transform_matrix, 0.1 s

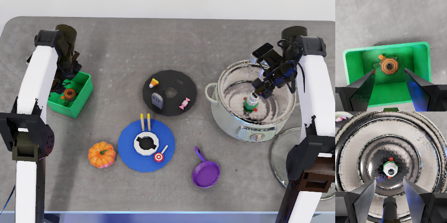R 446 -308 162, 21 16 -96, 62 -79 0, 44. L 512 300 85, 13 21 -97, 90 -43 2, 47. Camera -39 -15 904, 48 -2 -88, -1 -100 1
right matrix: 0.759 0.616 0.209 0.446 0.595 -0.788 0.158 -0.308 0.262 0.005 -0.965 0.162; gripper: 0.044
left matrix: 0.412 0.903 0.126 0.512 0.878 -0.430 0.210 0.300 0.244 0.024 -0.970 0.085; gripper: 0.047

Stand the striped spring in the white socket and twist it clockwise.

right matrix: 0.776 0.593 0.213 0.447 0.571 -0.805 0.159 -0.306 0.266 -0.002 -0.964 0.152
left matrix: 0.412 0.903 0.125 0.512 0.877 -0.430 0.215 0.298 0.248 0.021 -0.969 0.085
